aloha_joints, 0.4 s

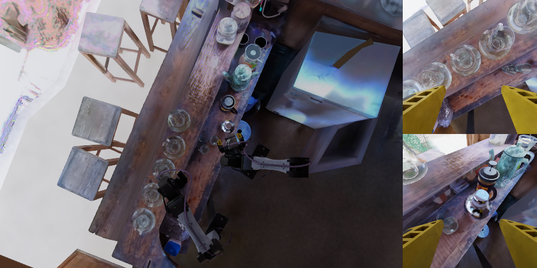R joints 28 53 17 -28 50 52, 213 -269 211, 61 -53 -58, -62 -78 6, 94. L joints -23 97 91 -60 -1 -3, 367 84 331, 37 -14 -92, -35 -94 0, 94. Camera 321 -142 1590, 3 -5 -100, -85 -52 0
[-0.409, 1.701, 1.590, -1.050, -0.021, -0.054, 1.00, 0.493, 0.918, 0.305, -0.495, 0.864, 0.913, 1.00]

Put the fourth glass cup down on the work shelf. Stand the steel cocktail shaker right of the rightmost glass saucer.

[-0.502, 1.895, 1.736, -0.986, -0.035, -0.066, 1.00, 0.595, 1.296, 0.229, -0.281, 1.086, 1.313, 1.00]
